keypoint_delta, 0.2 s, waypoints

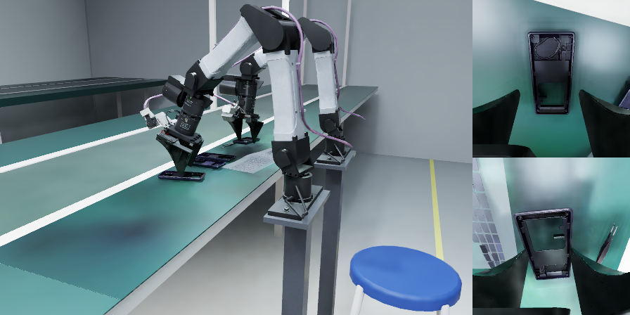R 36 302 1404, -14 97 -18, -87 -3 50, 56. L -145 309 1080, -39 92 8, 19 0 98, 79. Camera 348, 0 26 97, 100 0 0

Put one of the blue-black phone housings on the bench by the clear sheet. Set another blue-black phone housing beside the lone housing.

R502515539476502535549506496 L500500500501500505500500496
